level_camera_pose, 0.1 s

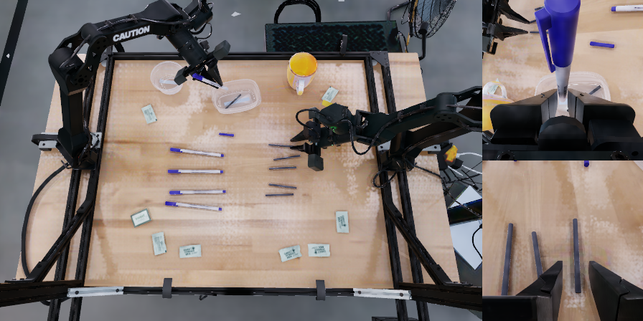R 153 940 357, -76 65 6, 8 0 100, 20. L -73 839 502, 57 69 -44, -81 55 -19, 8. Camera 972, -1 95 31, 100 1 0
R538735339424565506508500600020 L482710376557569456419555481008

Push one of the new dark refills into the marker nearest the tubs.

R538735339424565506508500600021 L483710370555574461420560500000
